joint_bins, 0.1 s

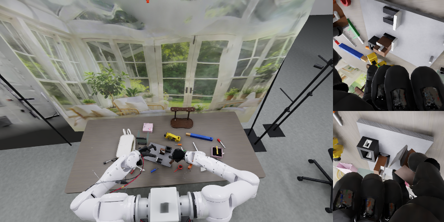R joints -55 -32 18 -105 -59 -14 -3, 380 -80 99, -7 28 -96, -69 -70 -16, 20, tips -15 -134 206, -4 -156 196, -10 -118 108, 4 -116 107, 15 -113 96. L joints 79 -39 -51 -111 9 18 -18, 402 74 151, -22 -85 -48, 92 -2 -38, 57, tips -36 124 201, -17 184 195, -8 128 111, 4 125 96, 20 119 86. Camera -103 -8 1268, 65 -3 -76, -5 -100 -1

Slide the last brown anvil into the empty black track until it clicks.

127 128 130 123 143 134 139 0 128 128 128 128 128 128 128 128 128 128 128 128 128 128 128 132 132 130 123 137 123 137 157 128 128 128 128 128 128 128 128 128 128 128 128 128 128 128
